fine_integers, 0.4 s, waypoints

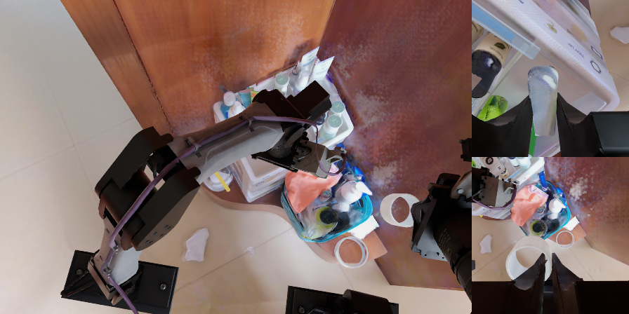R 170 -235 549, 71 0 -70, 0 -100 0, 7. L 317 -25 273, 8 -13 -99, -97 22 -10, 23. Camera 49 0 1028, 31 5 -95, 16 -99 0
17041,-23452,54855,-28958,-71,-12175,672,31737,-2511,27344,19358,-24367,2349,2310

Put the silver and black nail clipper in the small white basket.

17840,-22378,54133,-29093,322,-12057,0,29584,-3288,36204,18481,-25699,4039,0
